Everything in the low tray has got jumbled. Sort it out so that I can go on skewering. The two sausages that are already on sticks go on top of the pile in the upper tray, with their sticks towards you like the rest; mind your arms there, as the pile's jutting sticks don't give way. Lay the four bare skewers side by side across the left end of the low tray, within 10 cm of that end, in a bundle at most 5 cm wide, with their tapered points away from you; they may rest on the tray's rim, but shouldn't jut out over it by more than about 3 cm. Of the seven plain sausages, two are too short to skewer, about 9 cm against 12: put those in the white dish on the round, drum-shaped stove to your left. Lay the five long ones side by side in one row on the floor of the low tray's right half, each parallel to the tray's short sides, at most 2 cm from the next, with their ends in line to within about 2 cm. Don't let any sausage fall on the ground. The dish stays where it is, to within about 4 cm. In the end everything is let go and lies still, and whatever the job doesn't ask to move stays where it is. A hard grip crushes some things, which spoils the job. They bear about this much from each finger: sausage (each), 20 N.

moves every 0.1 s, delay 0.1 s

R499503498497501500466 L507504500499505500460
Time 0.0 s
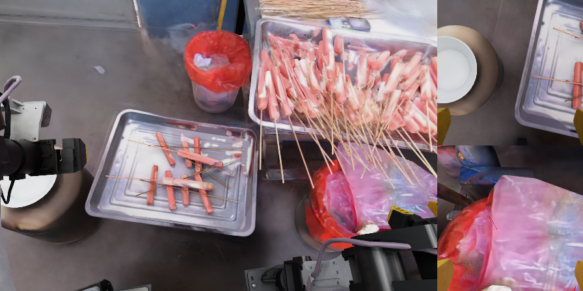C562 R622647295486556581599505513094 L424628310494588547599501511094

R499507496495502501466 L514507501498510500460
R497513490489506504484 L533517502495523500460
R495517485484510506500 L549524503493533500477
R494517475477516510500 L564531504492543500490
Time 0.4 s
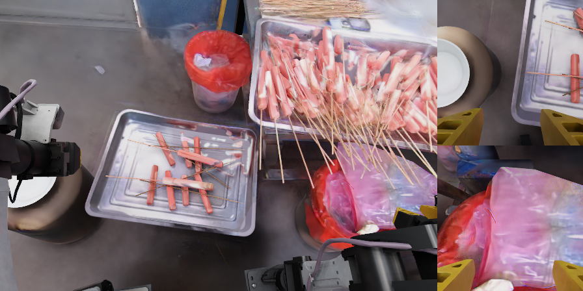C562 R622650293487561578599508510059 L429631310499590544600502498038

R494517467472521513500 L570534505491549501500
R495514458468527515500 L572536506491552503500
R495512450466532515500 L572537506492553504500
R495503445466537513500 L571536505493553505500
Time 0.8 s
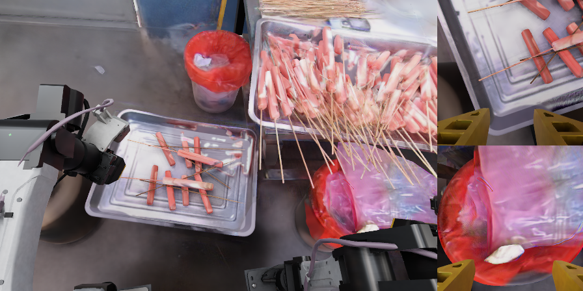C562 R621655285492579561598519489059 L452642311515595529586502449032

R495494443466539509500 L571536504493553506500
R494481443467541504500 L570537504494552507500
R495471444468542499500 L570534506497552507500
R492459447471543492500 L565527509500550506500
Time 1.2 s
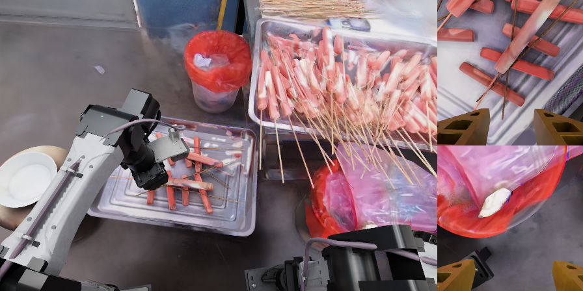C562 R619655270500595533585518450059 L475657312518598506545497411032

R490451450472544487500 L560522511503547506500
R485439459477543479500 L545515510504537505500
R482431466481541473500 L532510509504528503500
R479426481489533468500 L517502509505516501500
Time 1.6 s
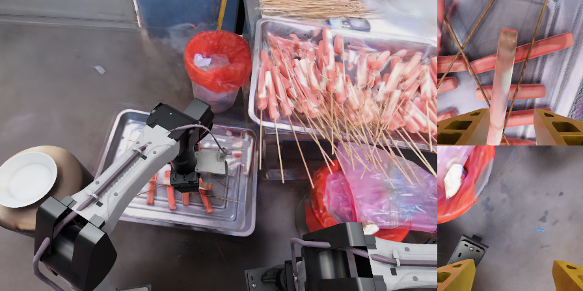C562 R616639257521598504558491419059 L493666313512599496500496400032

R477425493494526465500 L509497508504509500500
R477431505502517465500 L506496507504504499500
R477436511507510467500 L506496506503503499500
R480447514510504473500 L506497505502502499500
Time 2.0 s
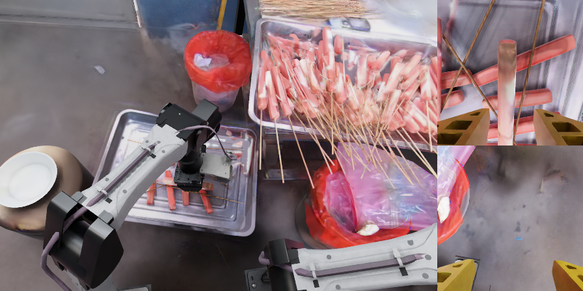C562 R608617258555584494535471411059 L494667314511599496491497400032

R483455515511500478500 L506497505502502499500
R489468510510500484500 L505498504
R493477506508500489500 L503499502
R496484500505502492500 L502500502
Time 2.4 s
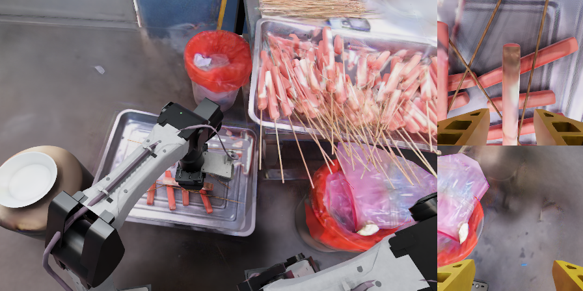C562 R602604264571570506533474409059 L495666314511599498490499401032

R497488498503502494500
R498490496502503495500
R498490496501503495500
R498490496501502495500
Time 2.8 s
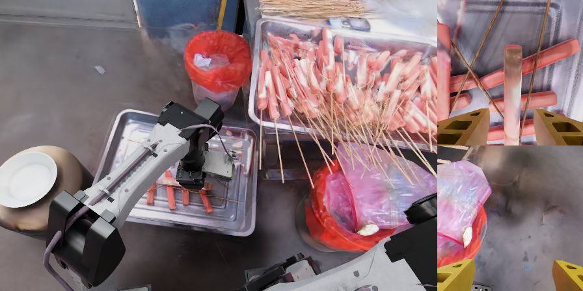C562 R602603265572569508533476409059 L496666315511599498489499401032

R498490495501503495500
R498493495501502496500
R499495496500502497500
R499498499
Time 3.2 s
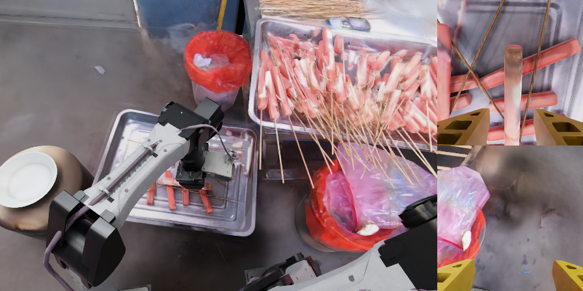C562 R601601264575566508531476408059 L496666315512599498489499401032

hold
hold
hold
hold
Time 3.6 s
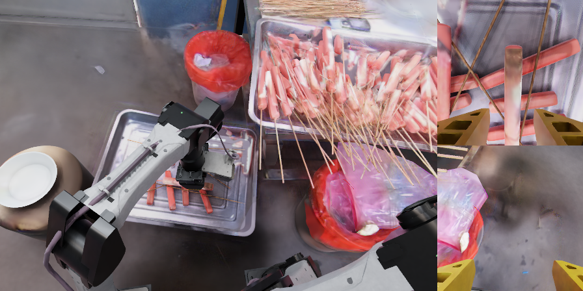C562 R601601264576565507529475408059 L496666315512599498489499401032

hold
L503503500501500503500
L506507499501500507500
L509516499501500510500
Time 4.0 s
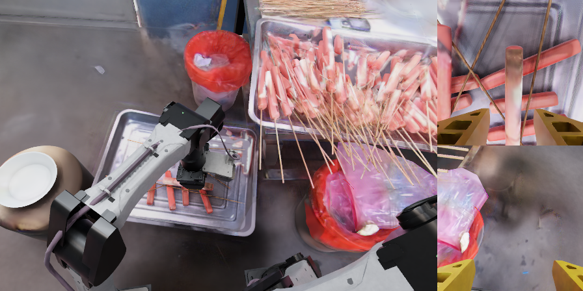C562 R601601264576565507530475408059 L497666315510599499488500401032

L508523499501499513500
L503527500501498511500
L500526502502497508500
L495521500501497505500
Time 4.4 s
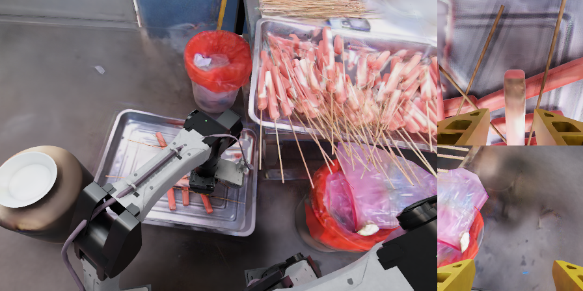C562 R601601264576565507530475408059 L501673315501600500486500401032

L490520495498497505500
L490518493497497505500
L492514493497498504500
L492512493497498504500
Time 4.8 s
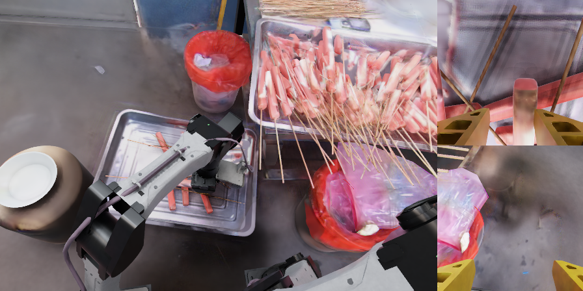C562 R601601264576565507530475408059 L502676316499600502487502401032

L492512493497498504500
L492512493497498504500
L492512493497498503500
L492511493497498503500
L493509494497498503500
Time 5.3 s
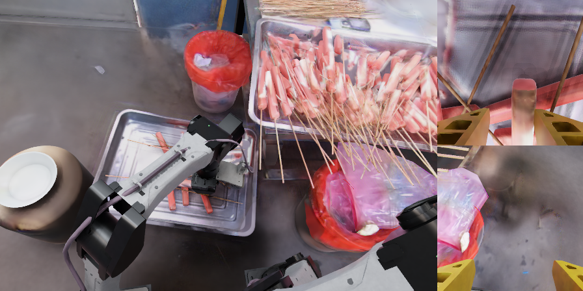C562 R601601264575565507530475408059 L501677316499600502487502401032

L493508495497499503500
L493508495497499503500
L493508495497499503500
L494507495498499502500
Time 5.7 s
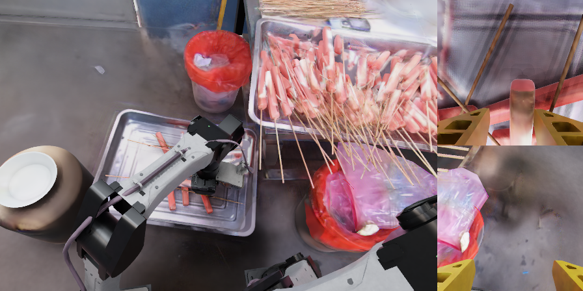C562 R601601264575565507530475408059 L501678316498600501487501401032

L496504498
L499494501
L500490501
L502479501503500498500
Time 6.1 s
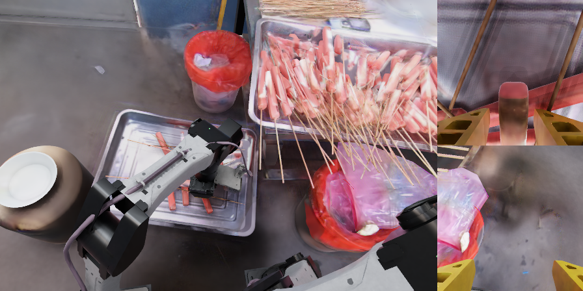C562 R601601264575565507530475408059 L500680314496600499488499401032

L503468502506500495500
L505458505510500492500
L507448507514500488500
L507448507513500489500
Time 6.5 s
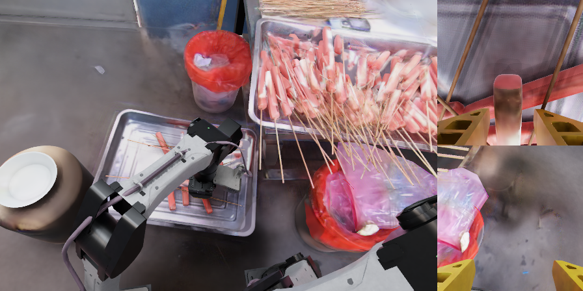C562 R601601264575565507530475408059 L499677314496600500488499401032

L506455505510500492500
L505468505507500494500
L504477503505500496500
L504478503505500496500
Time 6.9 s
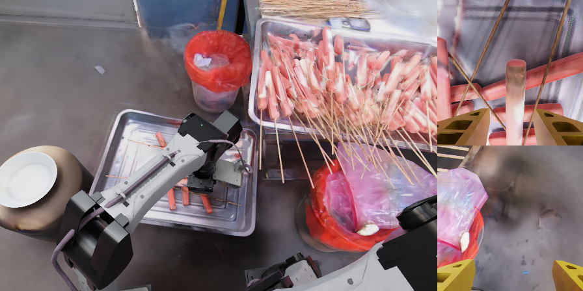C562 R601601264575565507530475408059 L500670314500600506488506401032

L504478503505500495500
L505479504505500495500
L505479504505500495500
L504481503505500496500
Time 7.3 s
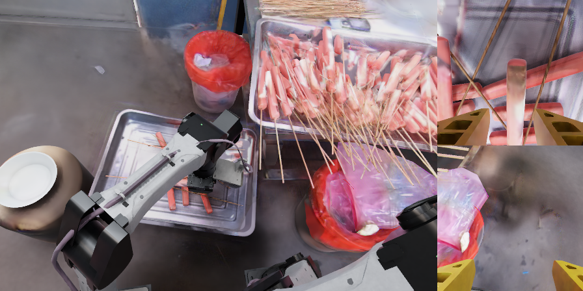C562 R601601264575565507530475408059 L500669315501600507488507401032

L502486501503500497500
L501493500
hold
L501502499
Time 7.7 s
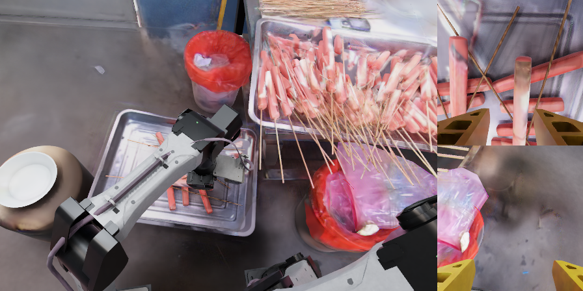C562 R601601264575565507530475408059 L500664316504599511489511401032

hold
L501502499
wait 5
L499504499497500499500
L498507498495500498500
L497515497492501496500
L496524496489501494500
L494533496489501496500
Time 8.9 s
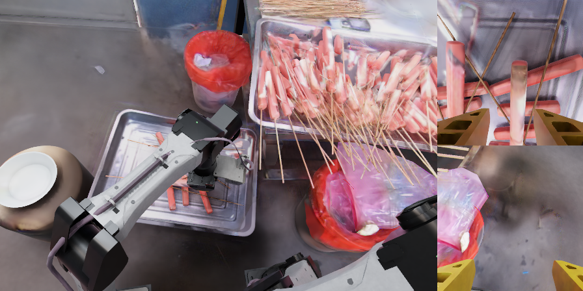C562 R601601264575565507530475408059 L501665315507599508489509401032

L496538496490501497500
L498535495492502499500
L498532495493502500500
L496526496495501501500
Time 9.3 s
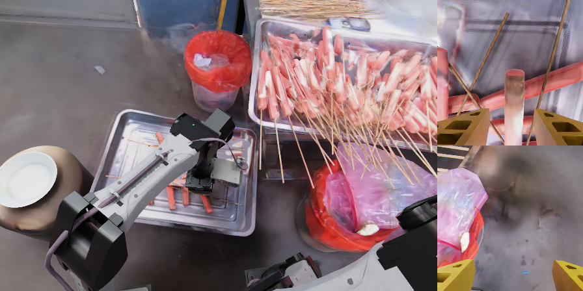C562 R601601264575565507530475408059 L501672314511599503489504401032

L496521497495501501500
L495518497496500501500
L496516498496500501500
L495515497496500501500
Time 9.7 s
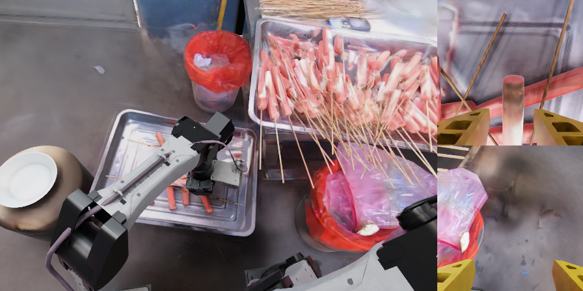C562 R601601264575565507530475408059 L501674314512599502489503401032

L495514497496500501500
L495514497496501501500
L496512499496500501500
L497508500
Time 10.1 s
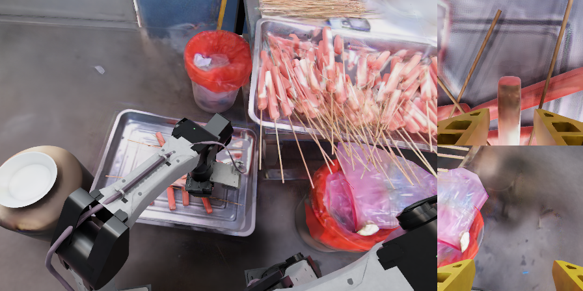C562 R601601264575565507530475408059 L501676313511599500489501401032

L499504500
hold
hold
hold
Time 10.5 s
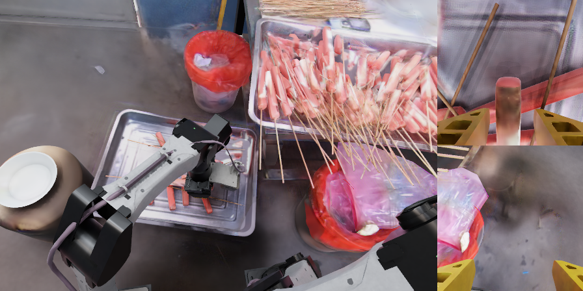C562 R601601264575565507530475408059 L500677313511599498489499401032

L500501500
L500502500
L499503500
L499504501
L500504501
L500503501
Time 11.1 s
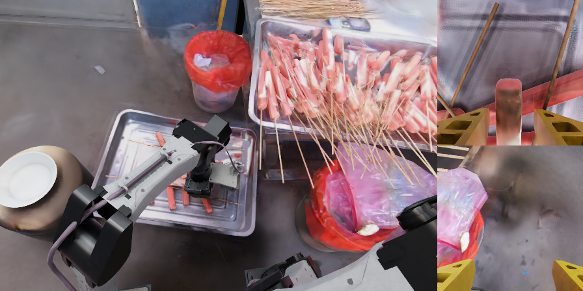C562 R601601264575565507530475408059 L500678314511599498489499401032

L500502500
hold
hold
hold
L500501500500500500482
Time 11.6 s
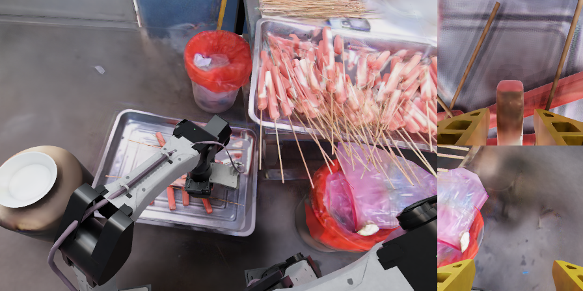C562 R601601264575565507530475408059 L500679314511599498489499401032

L500500500500500500482
L499500500500500500492
hold
hold
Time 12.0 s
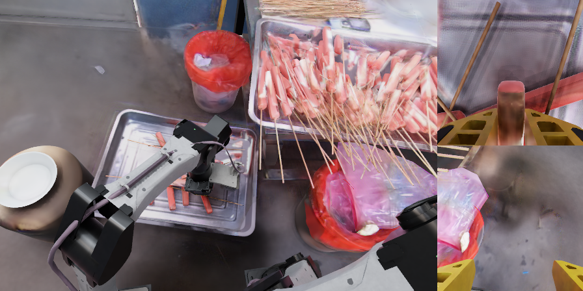C562 R601601264575565507530475408059 L500679314511599498488499401016

hold
L500497500
L500493500
L500484500
L501475501
L503467504
L505463508504500498500
L505468508504500498500
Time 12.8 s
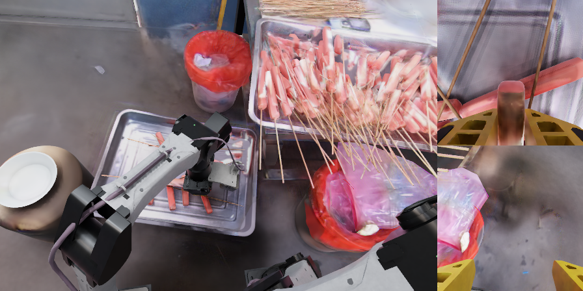C562 R601601264575565507530475408059 L499674312509599495489496401016

L505475507504500498500
L504483506504500498500
L503488505503500498500
L502490505503500499500
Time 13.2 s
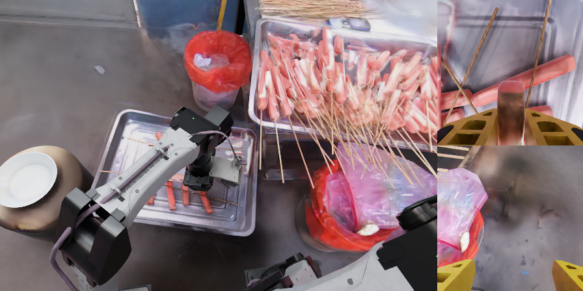C562 R601601264575565507530475408059 L500669313510599496489497401016

L503490505503500499500
L503490505503500499500
L503490505503500499500
L502492504
L501495502
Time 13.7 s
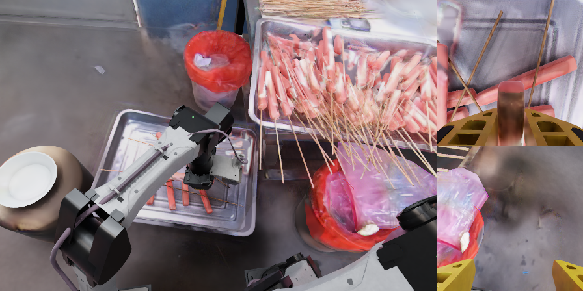C562 R601601264575565507530475408059 L500668314511599498489499401016

L500497501
hold
hold
hold
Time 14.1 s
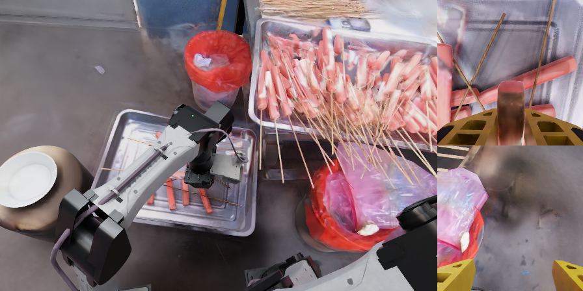C562 R601601264575565507530475408059 L501667314511599498489499401016

hold
R498496504502498499500 L498498501500495499500
R496492508503495497500 L496497502499490498500
R491482519508489494500 L492492504498477495500
R487472527512484490500 L488488506497465492500
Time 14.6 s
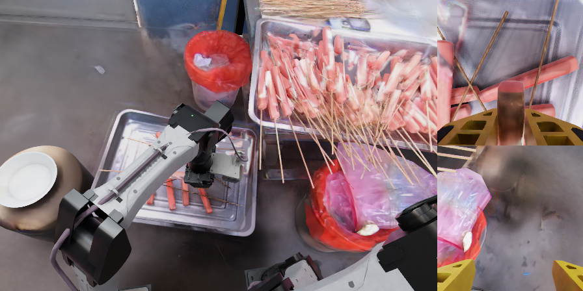C562 R600600266575565511534476409059 L500667315511599498493499400016

R480464540517476490500 L486481506495453488500
R476461548519470491500 L487475505495445484500
R471463555519467495500 L489471502494441480500
R468469560517464499500 L490469500493440478500
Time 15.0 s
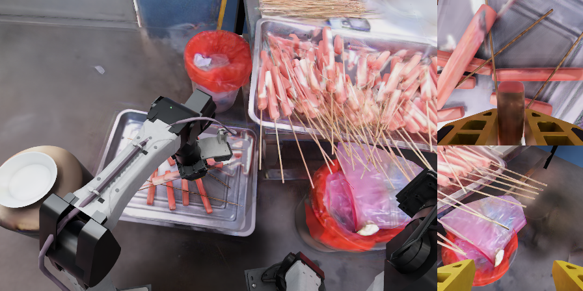C562 R592590280571553547562485423059 L495662319520598504537497407016

R464476562512466503500 L493464499491440474500
R458483565507465505500 L495460498490441471500
R449488563504466506500 L497453496490444466500
R446491558502469506500 L500447494490447462500
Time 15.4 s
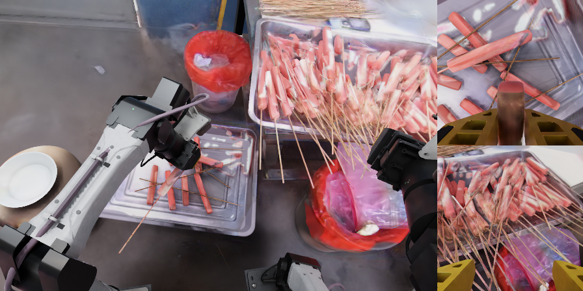C562 R578583300540547579590494457059 L491649323536591521580481444016

R439493549501471506500 L503440492490452458500
R436494543501472505500 L506435491490457454500
R431497535499473505500 L508433491490465452500
R428499528498474504500 L510433491490472451500
